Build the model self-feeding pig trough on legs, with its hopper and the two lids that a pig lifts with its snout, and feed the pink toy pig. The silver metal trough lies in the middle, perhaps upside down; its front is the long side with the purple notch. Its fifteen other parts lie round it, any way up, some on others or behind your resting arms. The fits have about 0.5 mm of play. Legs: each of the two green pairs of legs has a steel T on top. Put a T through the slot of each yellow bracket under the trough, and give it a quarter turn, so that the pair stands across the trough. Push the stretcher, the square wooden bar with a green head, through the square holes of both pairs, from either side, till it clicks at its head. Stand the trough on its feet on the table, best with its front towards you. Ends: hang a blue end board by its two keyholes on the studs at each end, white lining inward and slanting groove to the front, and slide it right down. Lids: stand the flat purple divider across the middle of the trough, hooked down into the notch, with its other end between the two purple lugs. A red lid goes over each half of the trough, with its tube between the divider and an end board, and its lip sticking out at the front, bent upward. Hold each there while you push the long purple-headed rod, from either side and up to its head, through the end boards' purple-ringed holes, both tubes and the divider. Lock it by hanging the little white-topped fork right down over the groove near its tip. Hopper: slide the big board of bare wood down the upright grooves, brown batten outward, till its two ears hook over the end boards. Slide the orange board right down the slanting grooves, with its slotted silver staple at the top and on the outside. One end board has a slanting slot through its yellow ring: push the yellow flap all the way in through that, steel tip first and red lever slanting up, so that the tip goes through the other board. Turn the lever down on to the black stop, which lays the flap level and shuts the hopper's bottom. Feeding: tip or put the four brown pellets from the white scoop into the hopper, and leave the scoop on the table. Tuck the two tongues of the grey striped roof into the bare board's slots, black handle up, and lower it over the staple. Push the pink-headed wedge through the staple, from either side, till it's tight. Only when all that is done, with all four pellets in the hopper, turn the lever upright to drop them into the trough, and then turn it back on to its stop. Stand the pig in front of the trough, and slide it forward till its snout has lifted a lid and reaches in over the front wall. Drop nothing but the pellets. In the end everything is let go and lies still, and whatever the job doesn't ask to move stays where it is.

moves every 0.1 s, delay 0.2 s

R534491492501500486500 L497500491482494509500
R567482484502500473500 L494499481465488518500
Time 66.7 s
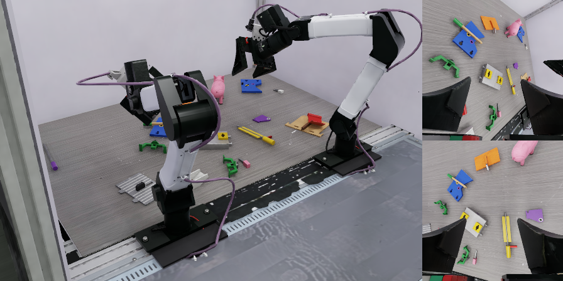C530 R528636595440560554579531553089 L465643548505534594567429522090

R583474478502499468500 L495488462454488528500
R586469475503498469500 L496481444451491535500
R573485478500498473500 L491490426452493534500
R559500481498499476500 L488496418454495532500
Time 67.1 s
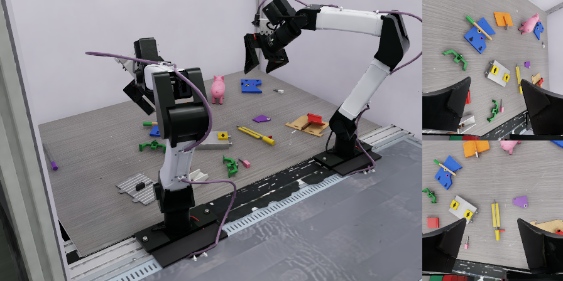C530 R543627589451569553582515556089 L467634545490557582576451543090

R540507488498500482500 L488496428463497526500
R526504495499501488500 L491492441472500521500
R515498500501501493500 L492493461482500514500
R510495502503501496500 L493495475489500509500
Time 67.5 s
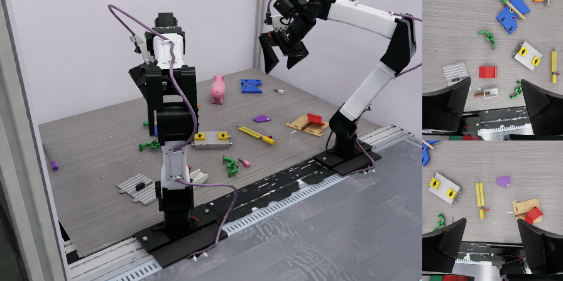C530 R555629584463579549582503557089 L466631527472576558582488555090

R507494504503501498500 L493496486494500506500
R506494504503501498500 L495495493497500505500
R505494504503501499500 L496493496499501504500
R503495503 L497492498499501503500
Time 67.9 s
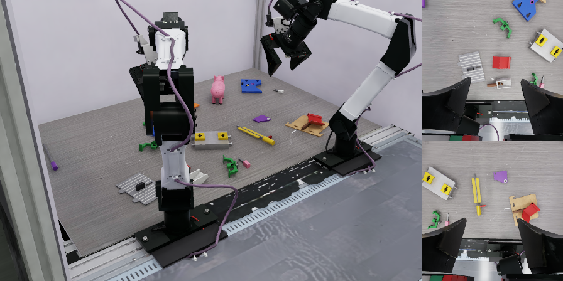C530 R557628583465579549582501557089 L465631521468580551583497556090

R503498502 L498493499
L499494500
hold
hold
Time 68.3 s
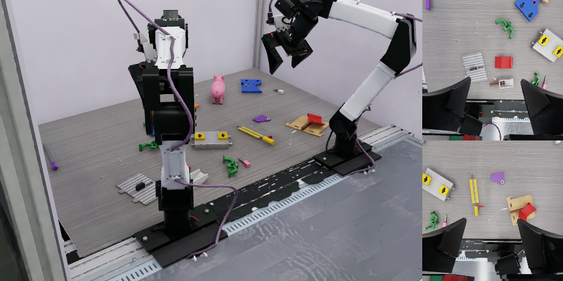C530 R558627584466579551582499557089 L464629521466579551583500556090

hold
hold
hold
R475488523502497505500 L485485529508501500500
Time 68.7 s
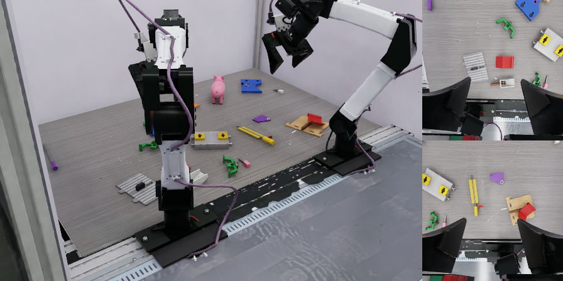C530 R558627584466578552582499557089 L464630520466579550583500555090

R452476547504495510500 L470471558514503501500
R445471568506495511500 L452465571516502502500
R444474576508494511500 L442466572516502504500
R460483569507494507500 L443474557512503505500
R472482562508495507500 L445478545510503506500
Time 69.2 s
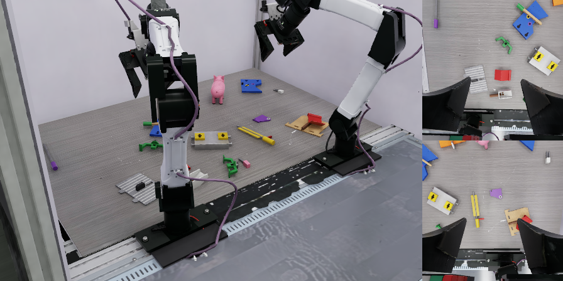C530 R548621602464575555584500555089 L452623535463575555582498557090

R482481552508496506500 L455484532507503506500
R489486544507498504500 L462489524504503505500
R491492526504497503500 L478492516504503504500
R490494513503496503500 L488493512504503502500
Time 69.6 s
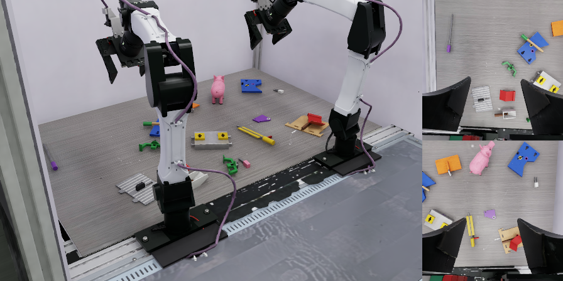C530 R545617620463571561584498554089 L436620545458571557581501558090

R489496505502496504500 L495494508505503501500
R488496503501496504500 L497494507505502500500
R488496503501496504500 L497493507505501500500
R488496502501496504500 L497494507505501500500
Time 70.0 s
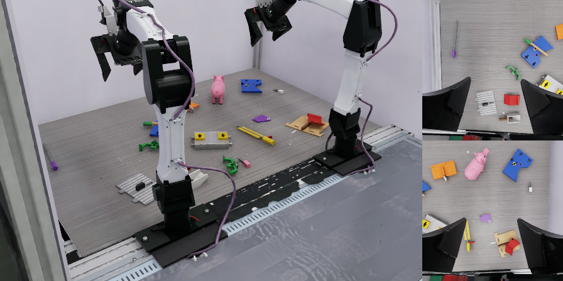C530 R546617622464570561584497554089 L434619546458571557582503557090

R490498502501497504500 L497494506505501500500
R492499502500498503500 L498495505504501500500
R495500501 L499497503
R498502500
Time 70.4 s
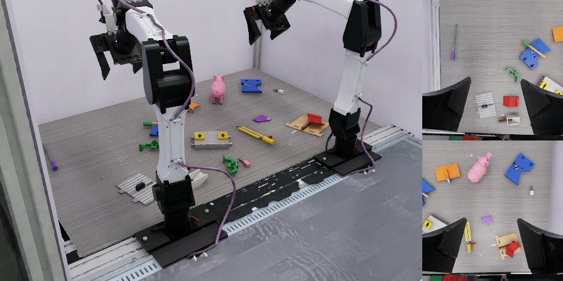C530 R544615623460568561583499556089 L433618548459568560583501556090

hold
hold
L500501498
L500501498
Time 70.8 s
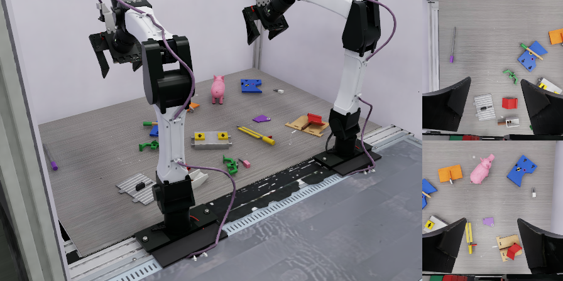C530 R543616623459568561582499557089 L433617549459568561583500556090

L500501498
L500501498
L500501498
L500501498
L501501498
L501501498
L501501498
L501501498
L501501498
L501501498
L501502499
L501502499
L501503499
L501502500
L501502500
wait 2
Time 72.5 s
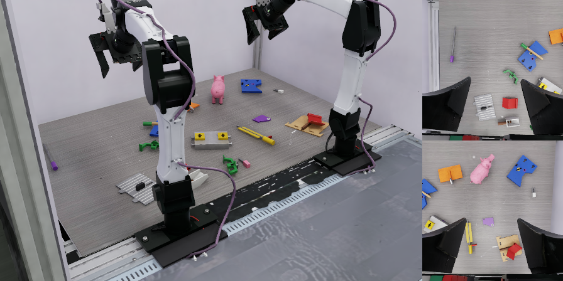C530 R543616623459568561582499557089 L433618548459568561583500556090

L527524511497494481500
L553547522494489462500
L569564529490482451500
L576571534486478447500
L575566527483471449500
L572557523480466452500
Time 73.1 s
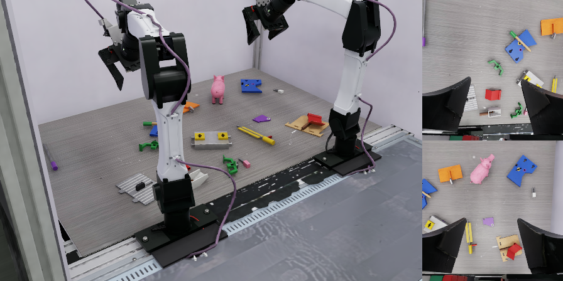C530 R543616623459568561582499557089 L448635555479584550573479565090

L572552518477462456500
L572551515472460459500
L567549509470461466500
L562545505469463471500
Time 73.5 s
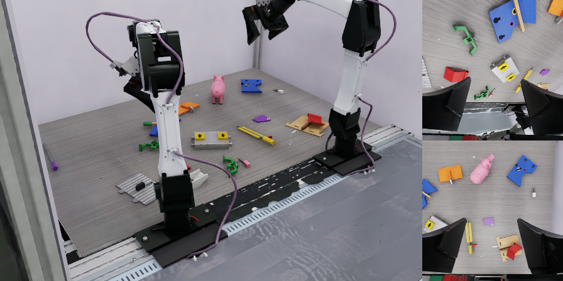C530 R543616623459568561582499557089 L468654561505596528538472588090

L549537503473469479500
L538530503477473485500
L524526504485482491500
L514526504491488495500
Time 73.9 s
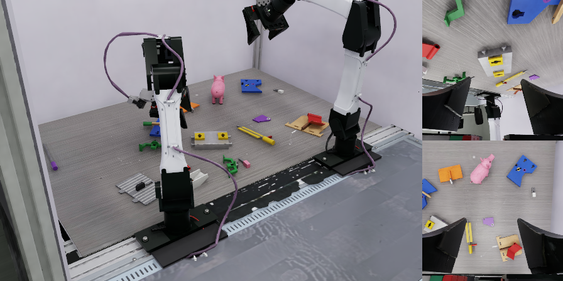C530 R543616623459568561582499557089 L484668563522597507506491599090

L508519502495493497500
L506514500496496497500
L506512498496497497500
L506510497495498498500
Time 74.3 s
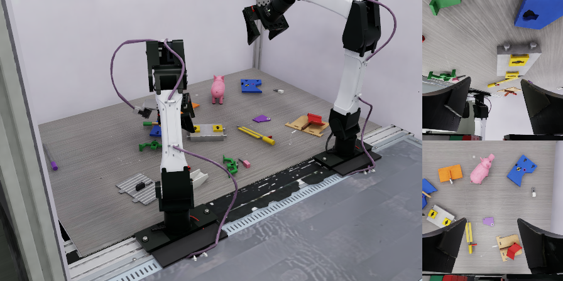C530 R543616623459568561582499557089 L486672565524597506497495600090

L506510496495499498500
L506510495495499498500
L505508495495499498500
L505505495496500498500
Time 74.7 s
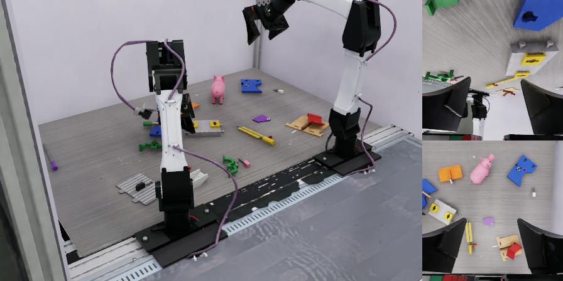C530 R543616623459568561583499556089 L486673565525597505496496600090

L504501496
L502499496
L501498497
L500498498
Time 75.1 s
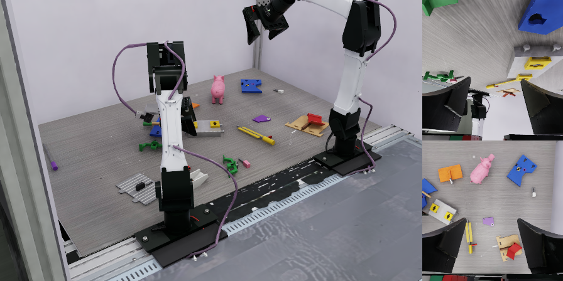C530 R543616623459568561583499556089 L488675564526596503495498600090

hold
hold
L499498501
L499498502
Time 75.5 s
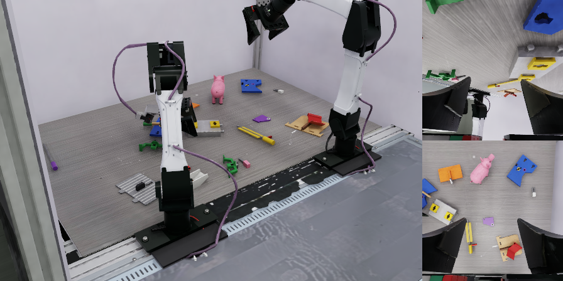C530 R543616623459568561583499556089 L488675563526596501495500600090

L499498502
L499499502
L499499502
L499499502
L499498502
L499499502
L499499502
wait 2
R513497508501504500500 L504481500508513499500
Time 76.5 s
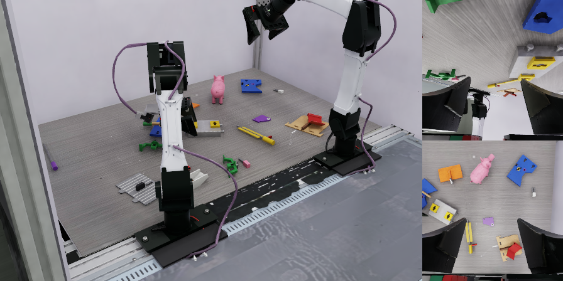C530 R543616623459568561583499556089 L488674564526596502495500600090

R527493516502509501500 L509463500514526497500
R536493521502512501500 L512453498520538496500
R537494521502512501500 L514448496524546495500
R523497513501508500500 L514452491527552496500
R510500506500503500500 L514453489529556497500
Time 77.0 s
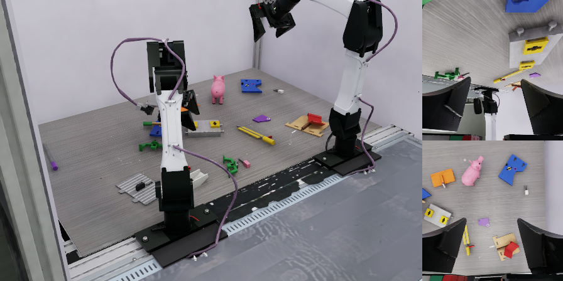C530 R552614629465567566588500547089 L489667566530595508520486597090

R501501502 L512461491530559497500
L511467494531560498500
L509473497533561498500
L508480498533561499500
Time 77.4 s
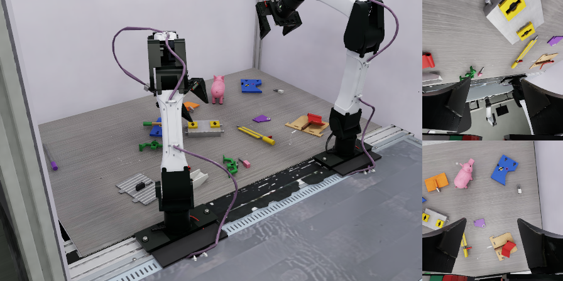C530 R555614630467566567590500544089 L491657565538591514563463569090

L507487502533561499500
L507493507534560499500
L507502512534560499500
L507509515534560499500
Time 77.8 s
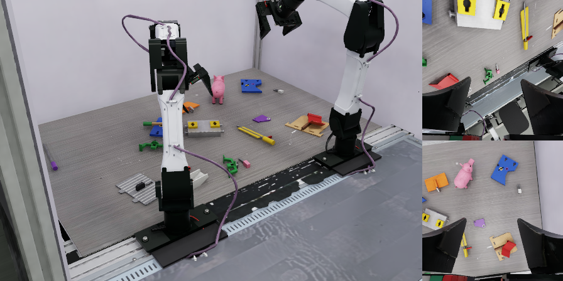C530 R555614630467566567590500544089 L492651567547587517586451513090

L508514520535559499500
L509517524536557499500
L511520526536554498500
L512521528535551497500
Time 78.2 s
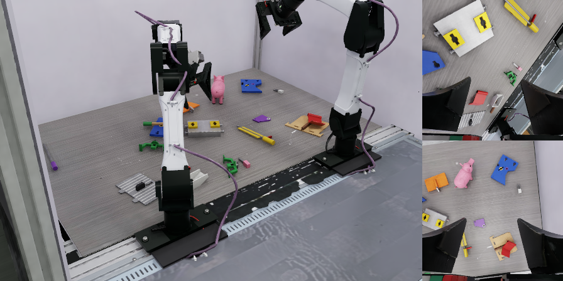C530 R555614630467567567590500544089 L492655573555582515577457454090

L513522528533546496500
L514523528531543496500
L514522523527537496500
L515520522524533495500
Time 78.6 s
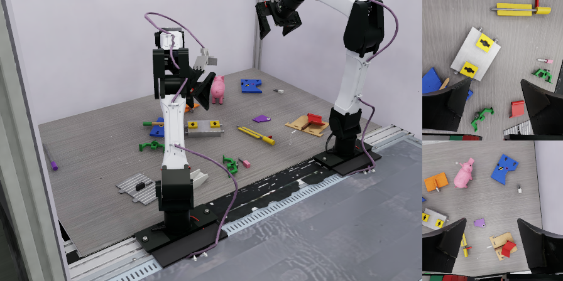C530 R555614630467567567590500544089 L494663581562578512548475416090

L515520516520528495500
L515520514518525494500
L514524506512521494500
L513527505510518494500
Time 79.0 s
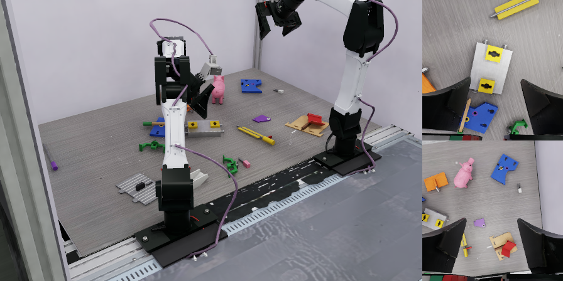C530 R555614630467567567590500544089 L496670586565575509522492403090

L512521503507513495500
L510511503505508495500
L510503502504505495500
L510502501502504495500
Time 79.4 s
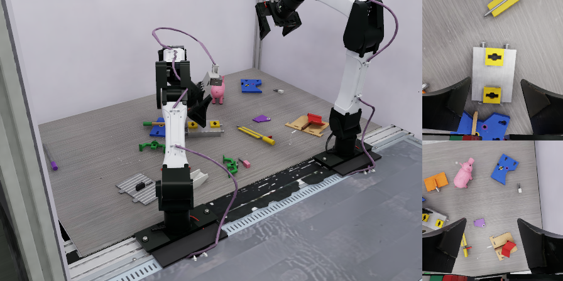C530 R555614630467567567590500544089 L497676587567574505510498400090

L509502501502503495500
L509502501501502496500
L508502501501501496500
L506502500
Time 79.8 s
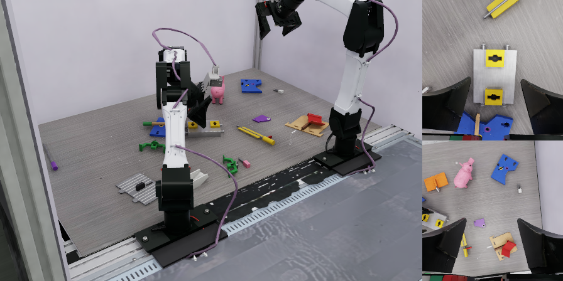C530 R555614630467567567590500544089 L498676587569573505507499400090

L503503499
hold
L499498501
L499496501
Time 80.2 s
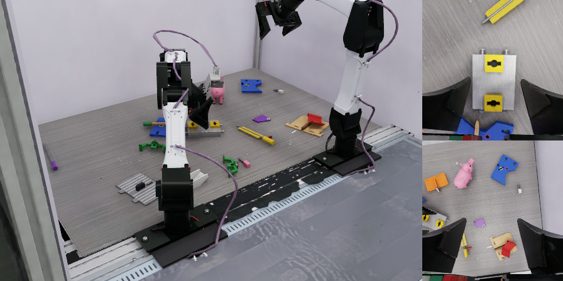C530 R555614630467567567590500544089 L500677587571571504506499400090

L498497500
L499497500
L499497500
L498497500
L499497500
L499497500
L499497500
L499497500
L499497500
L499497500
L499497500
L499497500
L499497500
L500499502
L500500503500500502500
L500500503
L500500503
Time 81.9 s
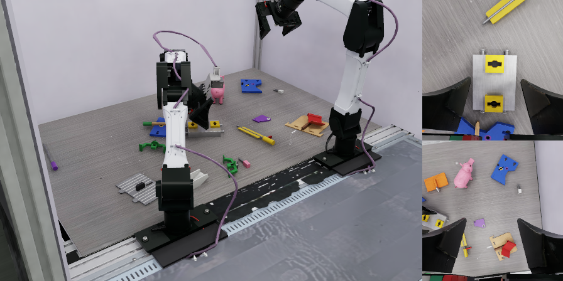C530 R555614630467567567590500545089 L500677587571571504506500400090

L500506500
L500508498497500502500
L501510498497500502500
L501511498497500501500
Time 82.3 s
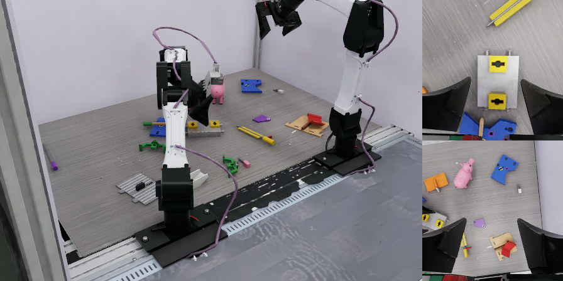C530 R555614630467567567590500545089 L500674589571571506507502400090

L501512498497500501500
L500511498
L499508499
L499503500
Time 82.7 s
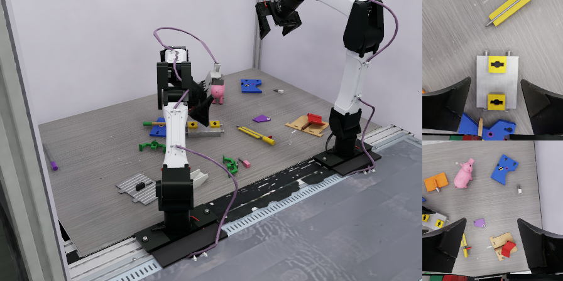C530 R555614630467567567590500545089 L501676588570571505507500400090

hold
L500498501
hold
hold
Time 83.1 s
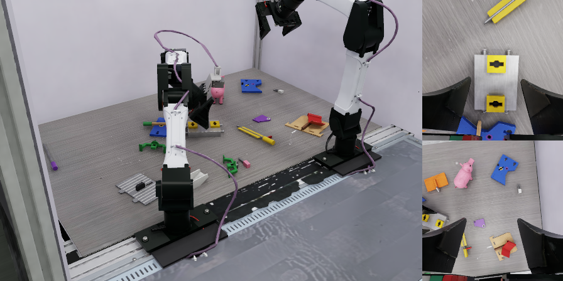C530 R555614630467567567590500545089 L500678588570572504507499400090

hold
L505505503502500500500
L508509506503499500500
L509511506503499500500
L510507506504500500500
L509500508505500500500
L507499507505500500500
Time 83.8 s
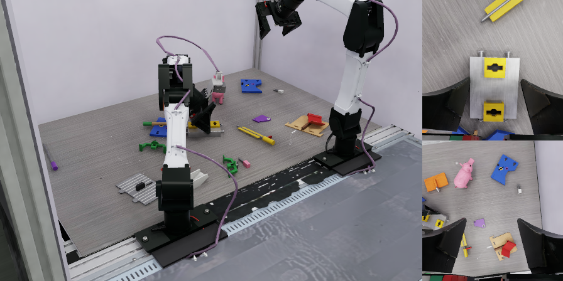C530 R555614630467567567590500545089 L503683588570572502507497400090

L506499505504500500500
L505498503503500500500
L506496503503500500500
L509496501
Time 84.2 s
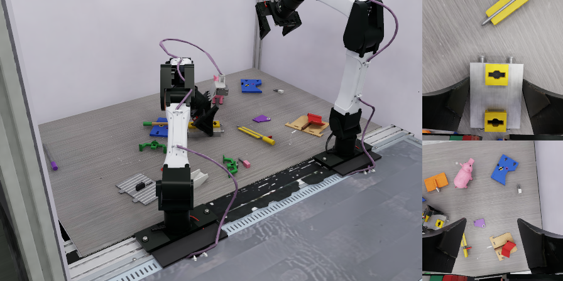C530 R555614630467567567590500545089 L504685588570572503507498400090

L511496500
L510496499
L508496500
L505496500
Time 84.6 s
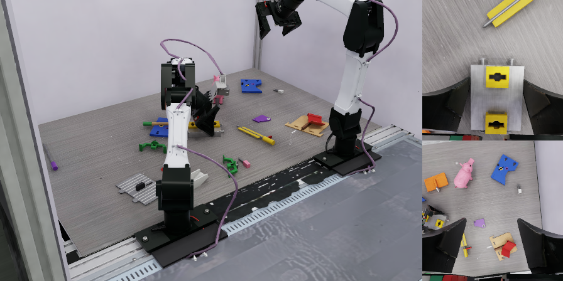C530 R555614630467567567590500545089 L506685589570571504507499400090

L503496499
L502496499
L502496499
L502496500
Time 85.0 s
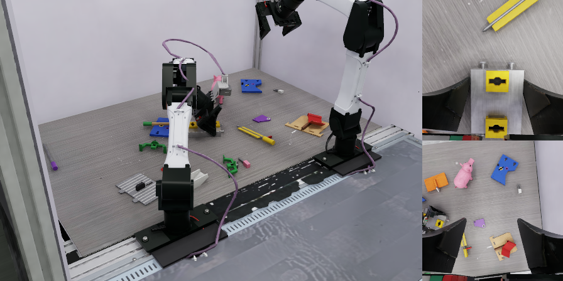C530 R555614630467567567590500545089 L507685589570571504507499400090

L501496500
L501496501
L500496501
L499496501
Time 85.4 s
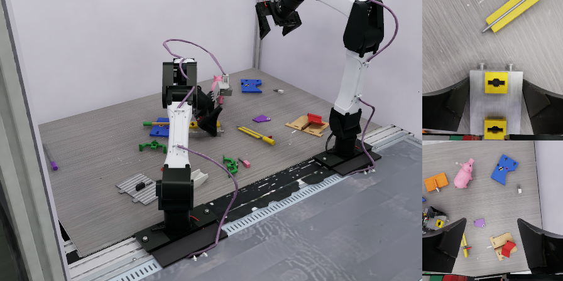C530 R555614630467567567590500545089 L507685588570571504507499400090

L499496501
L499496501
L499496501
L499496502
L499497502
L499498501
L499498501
